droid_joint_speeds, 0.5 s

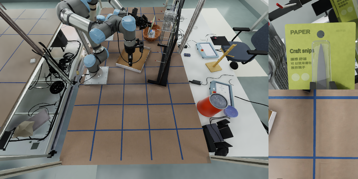R joints 53 -103 99 -87 -89 -37, 402 -504 357, 0 0 -100, 1 -100 0, 88. L joints -134 -115 -91 11 125 16, 573 -153 446, 97 -15 -21, -23 -88 -41, 17. Camera 433 -1113 997, -1 48 -87, 100 -1 -1

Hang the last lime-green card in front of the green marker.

[0.00, 0.00, 0.00, 0.00, 0.00, 0.00, 0.00, -0.11, -0.26, 0.38, 0.14, 0.05, -0.31, 1.00]
